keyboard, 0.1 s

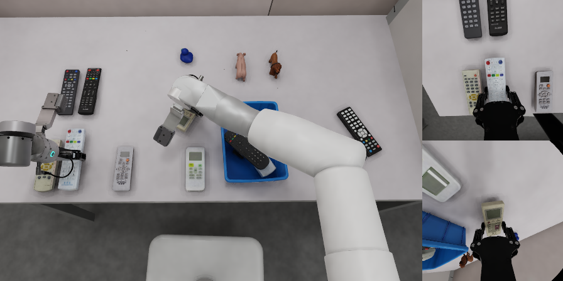R -36 807 418, -2 95 30, -86 -17 48, 50. L -365 813 260, -2 98 20, 100 2 1, 49. Camera 849, 3 93 36, 100 -3 0

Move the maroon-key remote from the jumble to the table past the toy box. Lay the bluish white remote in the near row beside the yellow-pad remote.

R> f3 x36 L> f3 w1 x36
